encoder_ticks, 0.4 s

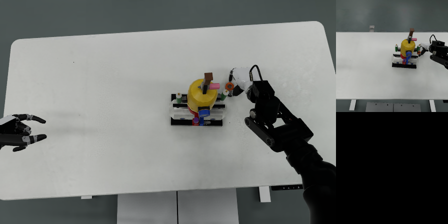R joints 50 -9 37 47 -108 19 -21, 545 -187 8, 5 50 -87, 99 -12 -1, 47, tips -42 118 190, -43 181 205, -49 122 152, -69 128 142, -89 134 133. L joints -84 88 19 -90 -4 -33 19, 348 347 219, 25 -94 -22, 75 33 -57, 57, tips 37 85 198, 40 173 210, 44 111 155, 66 115 148, 87 119 142. Camera 158 27 959, 30 0 -95, 0 -100 0
2621,1944,2464,2588,824,2263,1806,47,-42,118,190,-43,181,205,-49,122,152,-69,128,142,-89,134,133,1087,3054,2265,1027,1999,1676,2259,57,37,85,198,40,173,210,44,111,155,66,115,148,87,119,142

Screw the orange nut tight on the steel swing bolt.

2622,1949,2462,2582,822,2258,1806,52,-42,119,190,-43,181,205,-49,122,151,-69,128,142,-89,134,133,1087,3054,2265,1027,1999,1676,2259,55,37,85,198,40,173,210,44,111,155,65,115,148,87,119,142
